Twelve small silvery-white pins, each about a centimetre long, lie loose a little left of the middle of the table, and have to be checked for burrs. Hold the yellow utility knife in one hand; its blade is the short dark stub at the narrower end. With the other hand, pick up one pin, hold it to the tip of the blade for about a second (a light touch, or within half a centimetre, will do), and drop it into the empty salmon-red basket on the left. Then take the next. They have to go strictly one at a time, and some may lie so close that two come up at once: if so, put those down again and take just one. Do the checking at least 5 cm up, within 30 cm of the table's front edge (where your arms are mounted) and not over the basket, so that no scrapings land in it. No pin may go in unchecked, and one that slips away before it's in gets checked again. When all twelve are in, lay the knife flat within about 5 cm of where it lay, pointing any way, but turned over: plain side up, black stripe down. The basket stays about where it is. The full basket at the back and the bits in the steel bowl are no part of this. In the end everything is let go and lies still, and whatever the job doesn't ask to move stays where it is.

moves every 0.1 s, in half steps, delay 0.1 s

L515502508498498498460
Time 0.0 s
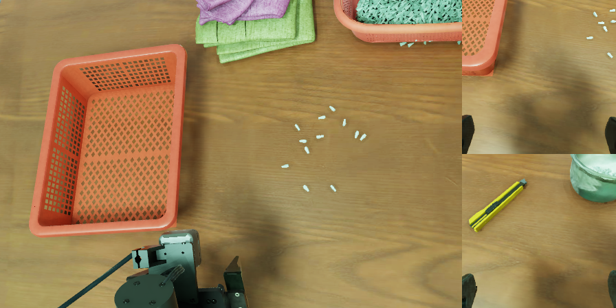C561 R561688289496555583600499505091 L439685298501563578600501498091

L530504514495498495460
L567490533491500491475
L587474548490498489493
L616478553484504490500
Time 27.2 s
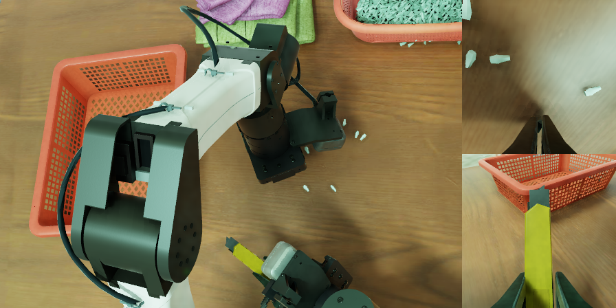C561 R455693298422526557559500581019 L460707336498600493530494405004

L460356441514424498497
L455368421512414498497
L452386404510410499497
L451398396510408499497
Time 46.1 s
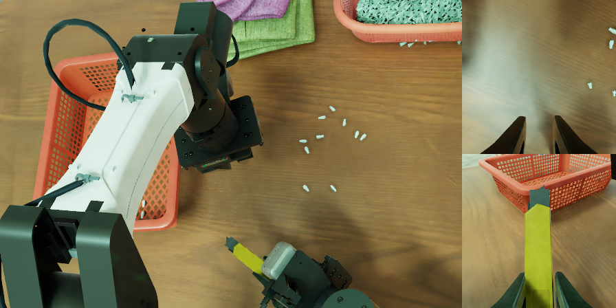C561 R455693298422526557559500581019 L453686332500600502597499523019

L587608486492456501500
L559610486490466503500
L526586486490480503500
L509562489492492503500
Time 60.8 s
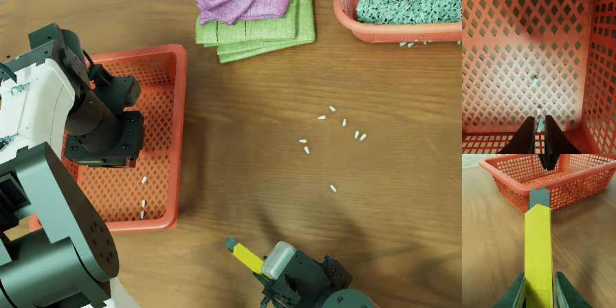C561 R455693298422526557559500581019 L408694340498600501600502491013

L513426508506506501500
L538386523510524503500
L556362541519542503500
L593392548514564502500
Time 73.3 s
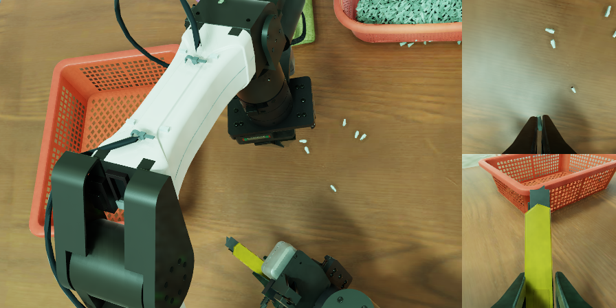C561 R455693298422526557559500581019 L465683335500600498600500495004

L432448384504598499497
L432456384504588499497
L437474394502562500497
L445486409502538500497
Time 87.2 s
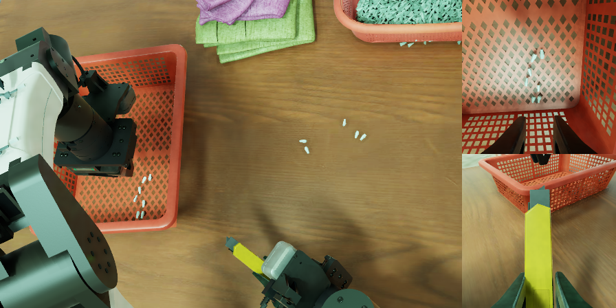C561 R455693298422526557559500581019 L410686335500600498599500487019

L629408539523492505500
L644456547518490501500
L649490556516488498500
L647508554516486496500
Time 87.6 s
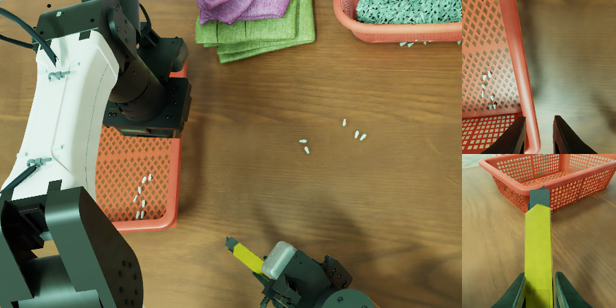C561 R455693298422526557559500581019 L434676342499600507598502481019

L647518552514484496500
L645532545509484495500
L644538547511486492500
L636556546509486493500
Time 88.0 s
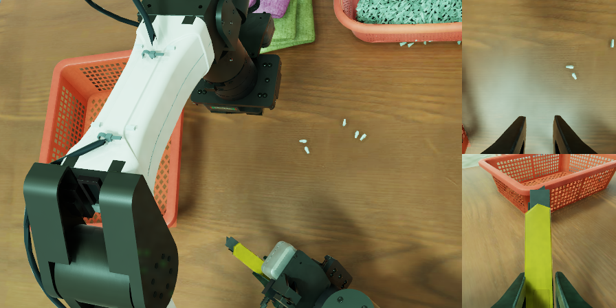C561 R455693298422526557559500581019 L461680349502599513598501479019

L627570545505484495500
L598586539500484498500
L572594537500484500500
L528586514497490505500
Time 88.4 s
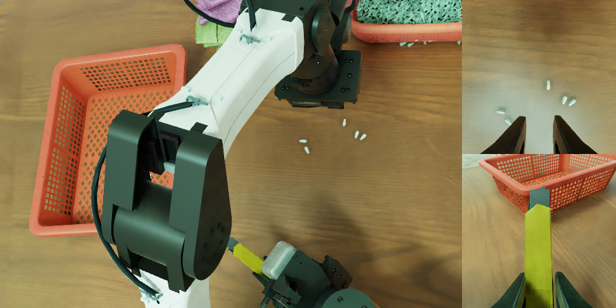C561 R455693298422526557559500581019 L483695355505599514598498479019

L497574494493496507500
L485546492495498507500
L484536490495496507500
L487522496499496504500
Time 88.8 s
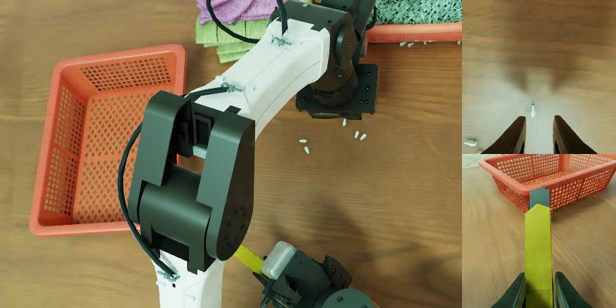C561 R455693298422526557559500581019 L485704355504599512598499480019

L488510498
L488506498
L488504500
L488506500
L488506498
L488504498
L488506498
L488504498
L488506498
L488506498
L488504498
L488504498
L488504498
L488504500
L488504500
L492504497
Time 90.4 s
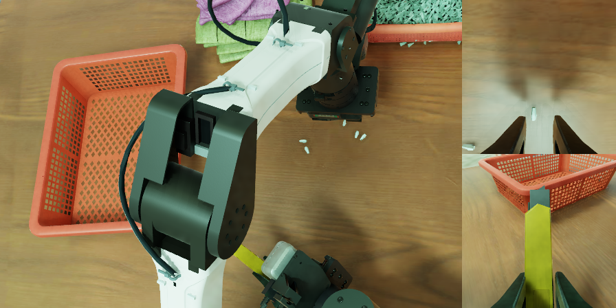C561 R455693298422526557559500581019 L485705355503599512598499480019

L492506497
L492506497
L492506497
L492506497
L492506497
L492504497
L495504497
L498502498
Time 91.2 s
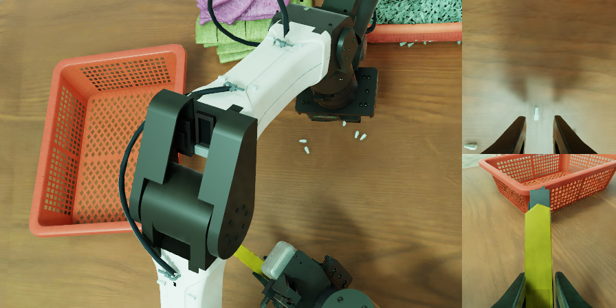C561 R455693298422526557559500581019 L485706355502599512598500480019

L498502498
L498502498
L498508498
L498512498
L498516498
L500518500
L500520500
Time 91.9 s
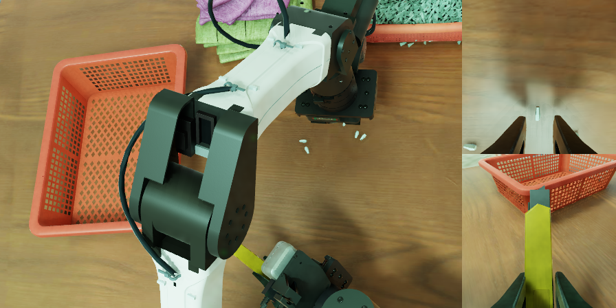C561 R455693298422526557559500581019 L485707355502599512598500480019

L498520500
L498518500
L500516500
L500516502
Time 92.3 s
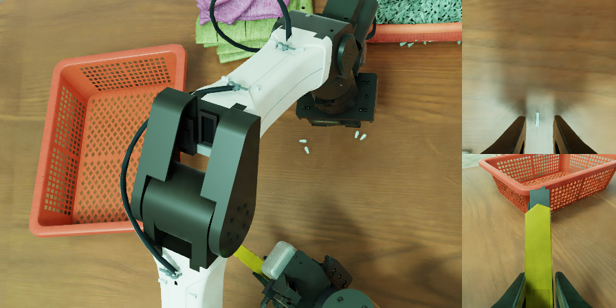C561 R455693298422526557559500581019 L484708354502599512598500480019

L500516502
L498518500
L498518500
L498518500
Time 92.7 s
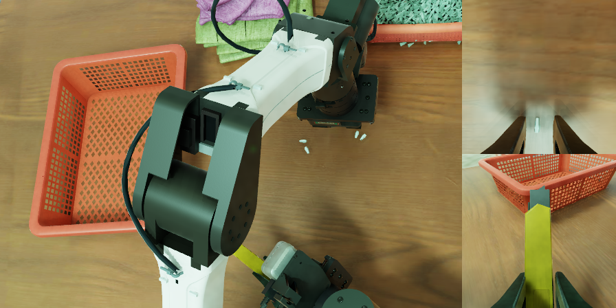C561 R455693298422526557559500581019 L485710355502599512598500480019

L500500500
hold
L500498500
L500496502
L500494502
L503492504
L503490504
L503488504
L503488504
L503488506
L503488508
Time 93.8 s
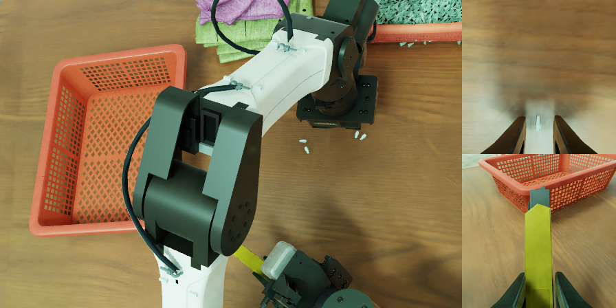C561 R455693298422526557559500581019 L484710354502599512598501480019

L503488508504500497481
L503488508504500497481
L505488505504500497495
L505490503
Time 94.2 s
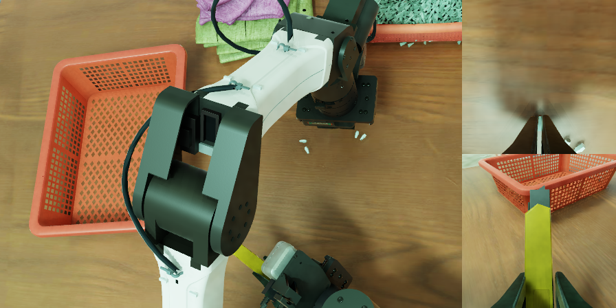C561 R455693298422526557559500581019 L484710354501599512598501481004

L505490503
L505490503
L497452492
L491416481
L464382461504508499497
L443360453508518497497
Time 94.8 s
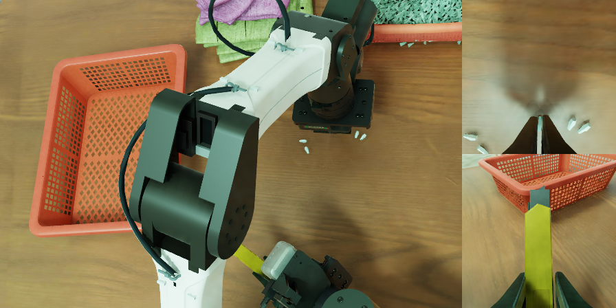C561 R455693298422526557559500581019 L482706350499600507598502480004

L426366430504530499497
L417386413500540500497
L419408394496548501497
L420418386494552499497
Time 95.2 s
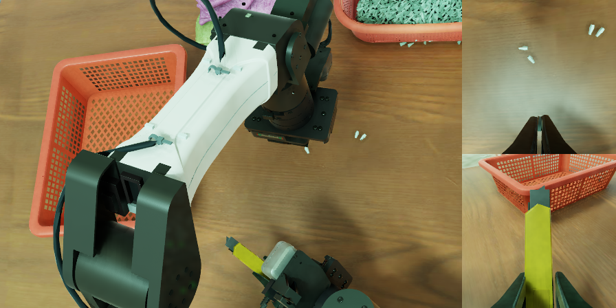C561 R455693298422526557559500581019 L470686336498600506595504469004

L419430382495550497497
L419442380495550495497
L428464391499536492497
L438482404501526492497
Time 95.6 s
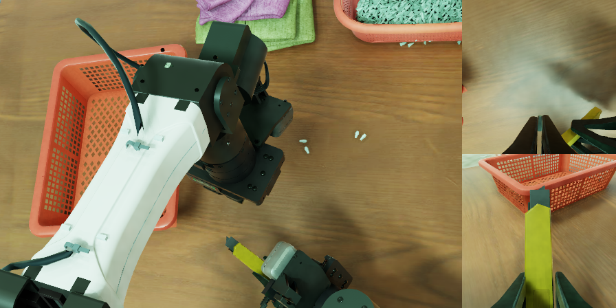C561 R455693298422526557559500581019 L454676315497600501586503450004

L464500442507516491497
L482508472509512493497
L503518492503512494497
L512522498495512495497
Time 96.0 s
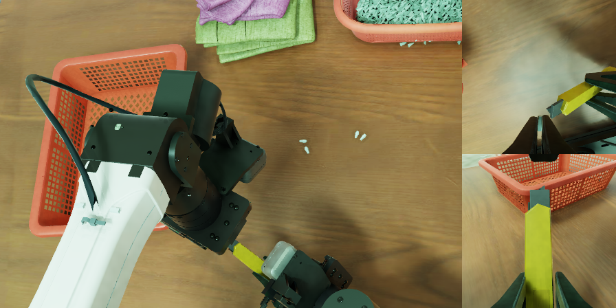C561 R455693298422526557559500581019 L447676305498600502583503444004

L514514498495510495497
L512510500495508495497
L512504500499506494497
L512502500499504494497
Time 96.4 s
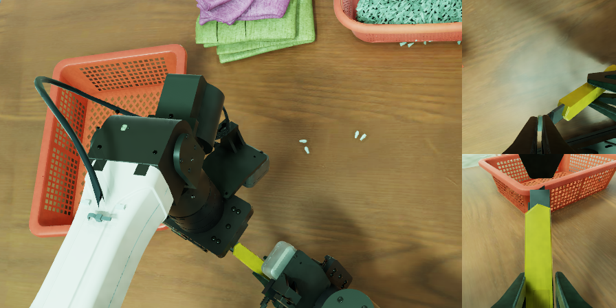C561 R455693298422526557559500581019 L447678305497600500581503442004

L512502500499504494497
L512502500499504494497
L512502500499504494497
L510502501499504494497
L510502501499504494497
L510502499499504494497
L508500499499504494497
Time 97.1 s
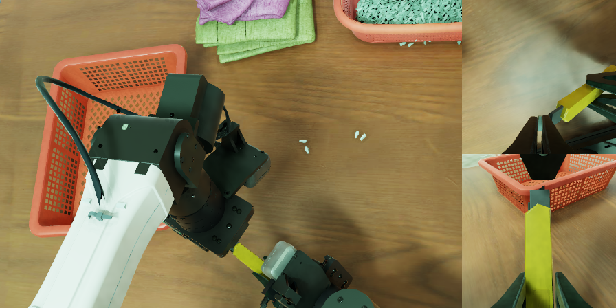C561 R455693298422526557559500581019 L447678305498600500581502442004

L508500501
L508500501
L506500501
L506500501
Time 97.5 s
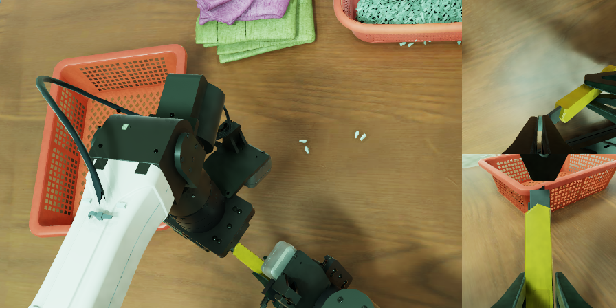C561 R455693298422526557559500581019 L447678305498600500581501441004

L506500501
L506500501
L506500501
L504500501
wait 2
